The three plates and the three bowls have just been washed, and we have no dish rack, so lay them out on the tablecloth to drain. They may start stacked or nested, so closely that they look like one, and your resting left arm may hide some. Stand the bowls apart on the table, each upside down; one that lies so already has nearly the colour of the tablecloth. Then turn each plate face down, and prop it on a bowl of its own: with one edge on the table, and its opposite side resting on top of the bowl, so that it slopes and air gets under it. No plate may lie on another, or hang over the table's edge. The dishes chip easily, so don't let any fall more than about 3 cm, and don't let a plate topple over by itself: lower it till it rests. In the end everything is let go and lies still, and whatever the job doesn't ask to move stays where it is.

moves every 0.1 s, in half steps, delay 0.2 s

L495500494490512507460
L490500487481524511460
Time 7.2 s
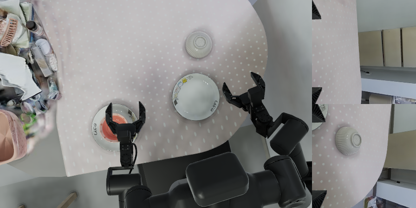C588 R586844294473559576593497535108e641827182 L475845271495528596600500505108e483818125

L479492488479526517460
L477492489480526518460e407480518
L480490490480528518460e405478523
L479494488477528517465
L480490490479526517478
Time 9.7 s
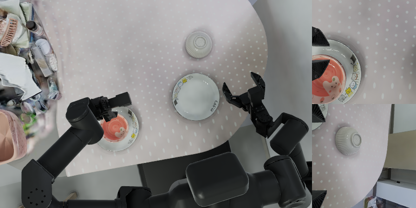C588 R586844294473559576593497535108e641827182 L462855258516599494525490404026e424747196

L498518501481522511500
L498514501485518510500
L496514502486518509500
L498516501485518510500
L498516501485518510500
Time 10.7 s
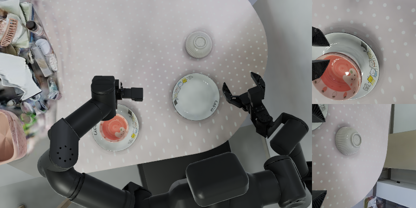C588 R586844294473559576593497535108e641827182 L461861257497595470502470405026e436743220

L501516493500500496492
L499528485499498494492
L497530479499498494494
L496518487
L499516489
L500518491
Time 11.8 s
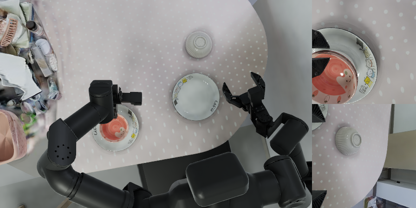C588 R586844294473559576593497535108e641827182 L462869254501596470501470404018e434747220

L497508495498498501481
L496504497498498501481
L497502499500500500489
hold
hold
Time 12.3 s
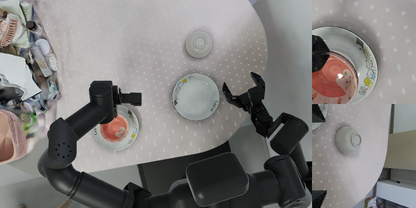C588 R586844294473559576593497535108e641827182 L462871253501595470501470405004e434748220

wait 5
L500490500
L500480500
L500464500
L499456503
L500470504
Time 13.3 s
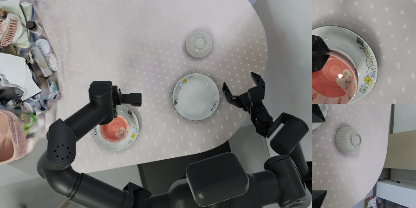C588 R586844294473559576593497535108e641827182 L462868253501595470501470405004e433747219

L499488503
hold
hold
hold
hold
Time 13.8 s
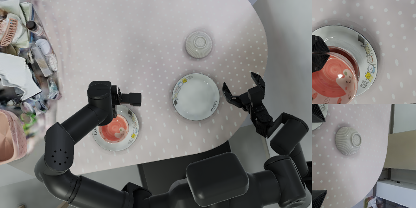C588 R586844294473559576593497535108e642827183 L461864253501595470501470405004e432744214

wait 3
L501472502504502498496
L501444502505502497496
R480494501497492508500 L501440506515506490496
R461488501495484518500e533484522 L501450506525510483496
R459484506496482520500e542480527 L509458505527512478496
R463488506497482517500 L515462508529514477496
R458486505495480518500 L522470514529512477496
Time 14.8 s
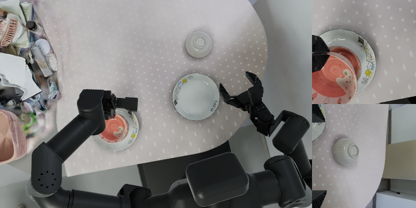C588 R579842294460557571589508544108e644826186 L462851254510598484492485401004e426743200

R458484505495480518500 L527474516529512477496
R460484508496482520500 L532476520529514477496
R457484507496482520500 L537478522529512477496
R456486505496482520500 L537480522529512477496
R455484504496480520500 L537478522531514476496
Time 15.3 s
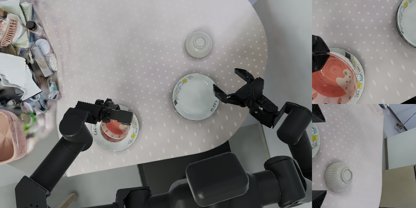C588 R567838294438551559577525559108e648825192 L469845258528596507480514403004e420757178

R455486504496480520500 L535478523531512476496
R453484504496482520500 L536478525531512476496
R453486504493482519500 L536476525531512476496
R453484504494480520500 L533476527529512477496
R454482506496480520500 L531480523529512477496
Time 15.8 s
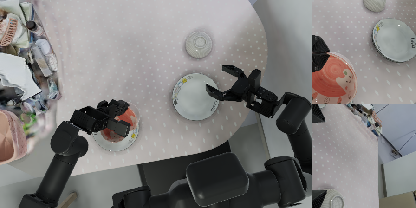C588 R555835294420541544559541570108e648825200 L479839264549583527474544414004e421779166

R455486504496480520500 L530482521530512479496e510536493
R453484504496482520500 L532482520529512477496
R453488504495482518500 L534478521529512477496
R453484503496480520500 L533480522527512478496
R453484503496480520500 L534478521529514477496
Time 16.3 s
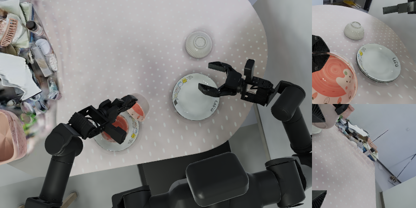C588 R543831294407526527537553576108e645827209 L487834269568562540476570433004e424789164

R452488501494482520500 L533478522529514477496
R453492498494480520500 L534476524529512477496
R455500493494480520500 L534474524531512476496
R455504490496482520500 L534474524530512475496
R457508485495482518500 L531476523527512478496
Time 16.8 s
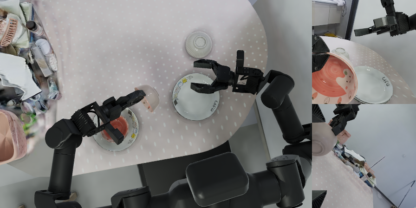C588 R531828293401509508512561578108e640828217 L496829274583536543484589456004e430803170

R463508487496484515500 L525478519523510483496
R471508490496488511500 L519480517519508484496
R482504495498494505500 L511488510511504490496
R487502495498494505500 L510490506507502492496
R487502495499494507500 L510488506509504491496
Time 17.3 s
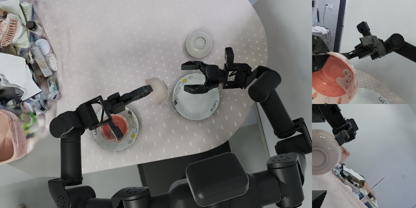C588 R523830289400497496495564577108e634830222 L502825278590516541494596473004e437815179

R485504496499494507500 L511488508511504490496
R485502496498494505500 L510488506510504493496
R485502496498494505500 L509488505508504494496
R487502495499494507500 L508488507509504491496
R489504496500496504500 L509490505507504492496
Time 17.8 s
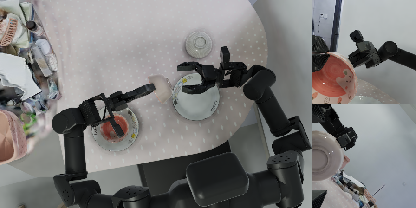C588 R520830288401491491487565575108e631831223 L504823279592509539499598481004e441818183

R493502499 L504494505505502496496
L501494502
L500494500
L499494498
L500494500
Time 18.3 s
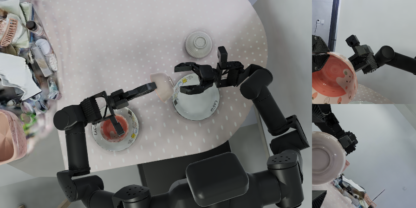C588 R519831287401489489485565575108e630831224 L506823280593505537501599484004e443820186

L500494500
hold
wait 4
R482506495498500501500
R468510493497498504500
R466510490
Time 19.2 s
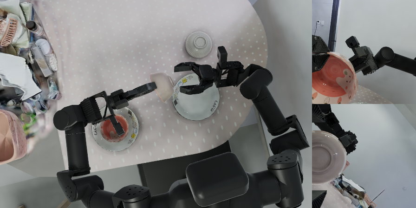C588 R518831287401489489485565575108e629831224 L506822280593504537502599485004e443820186

R482504495
R487502495
R485504496
R483506493
R486504493
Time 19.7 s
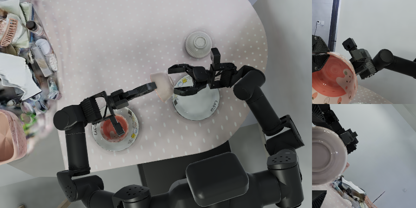C588 R512832286401488488483565574108e625833224 L506822280593504537502599485004e443820186

R488504494
R488504494
R488506493
R489506492
R492506493499500498466
